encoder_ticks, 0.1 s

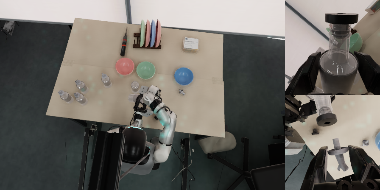R joints -136 -29 111 22 58 70 65, 311 -69 188, 5 -12 -99, 94 -34 9, 33. L joints -31 14 -58 -17 21 56 46, 325 11 127, 99 -5 12, 6 -64 -76, 53. Camera -32 -43 1367, 29 4 -96, 15 -99 0
495,1714,3314,2301,2704,2849,2788,33,1693,2209,1394,1850,2286,2683,2573,53

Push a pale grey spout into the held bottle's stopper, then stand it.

483,1754,3327,2322,2697,2854,2820,21,1693,2209,1394,1850,2286,2683,2573,42
